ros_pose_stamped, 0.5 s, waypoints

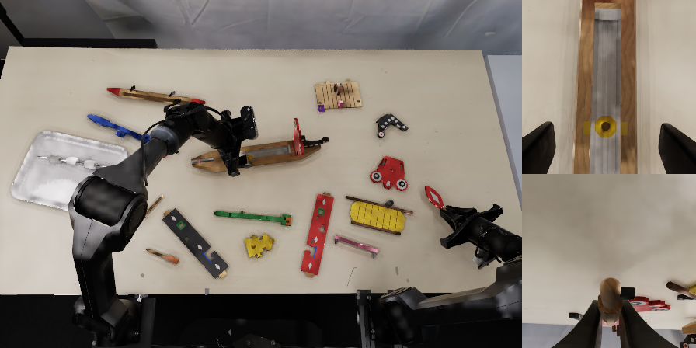R 233 -472 42, 63 35 -70, -50 86 -2, 11. L 388 22 64, 7 -49 -87, -99 -15 1, 68. Camera 7 2 933, 34 -2 -94, 0 -100 2
right_pose: {position: {x: 0.2334, y: -0.4720, z: 0.0415}, orientation: {x: -0.243, y: 0.889, z: 0.094, w: 0.377}}
right_gripper: {position: 0.0112}
left_pose: {position: {x: 0.3876, y: 0.0224, z: 0.0645}, orientation: {x: 0.734, y: -0.629, z: 0.192, w: 0.170}}
left_gripper: {position: 0.0681}

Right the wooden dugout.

right_pose: {position: {x: 0.2386, y: -0.4652, z: 0.0272}, orientation: {x: -0.243, y: 0.887, z: 0.103, w: 0.379}}
right_gripper: {position: 0.0000}
left_pose: {position: {x: 0.3874, y: 0.0225, z: 0.0643}, orientation: {x: 0.734, y: -0.629, z: 0.192, w: 0.170}}
left_gripper: {position: 0.0688}
